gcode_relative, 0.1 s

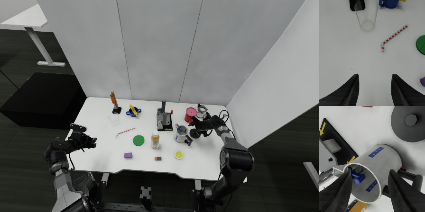R 380 -247 138, 35 37 -86, -57 -65 -51, 41. L 206 329 217, 63 -14 -77, -19 -98 2, 37. Camera -116 -43 938, 63 3 -77, 8 -100 3

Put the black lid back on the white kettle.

T1 G91 G1 X2.1 Y-5.0 Z-1.9 A-3.5 B-1.5 C7.8 S42.1
T2 G91 G1 X0.0 Y0.0 Z0.0 A0.0 B0.0 C0.0 S37.5
